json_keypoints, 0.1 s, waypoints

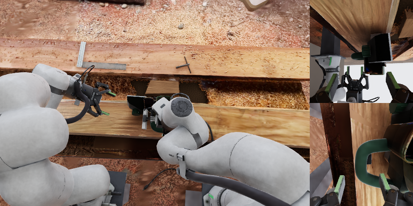R 285 1 126, 5 10 -99, 100 6 5, 64. L 358 253 154, -12 -81 -58, 99 -15 0, 86. Camera 30 35 1112, 35 2 -94, 10 -100 1
{"right": {"points": [279.2, -11.3, 245.6, 243.1, -1.3, 124.2, 326.4, 3.7, 128.6]}, "left": {"points": [372.4, 349.2, 223.5, 410.3, 244.9, 153.7, 305.8, 260.2, 153.9]}}

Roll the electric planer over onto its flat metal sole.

{"right": {"points": [284.3, -2.4, 201.0, 254.1, 8.6, 79.7, 327.2, 13.2, 84.1]}, "left": {"points": [372.8, 349.7, 222.4, 410.5, 244.6, 153.7, 306.1, 260.5, 153.3]}}
